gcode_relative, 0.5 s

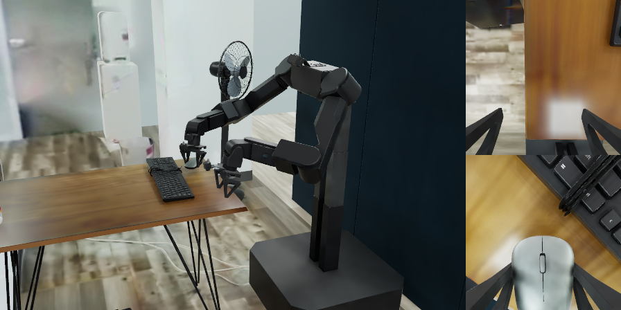R 495 -218 36, 14 14 -98, 68 -73 -1, 60. L 480 180 71, 28 0 -96, 0 -100 0, 89. Camera 989 1687 795, -32 -88 -34, -94 34 0

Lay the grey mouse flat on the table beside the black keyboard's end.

T1 G91 G1 X0.2 Y-1.5 Z-0.4 A0.0 B0.2 C0.3 S39.6
T2 G91 G1 X0.0 Y0.0 Z0.0 A0.0 B0.0 C0.0 S89.8
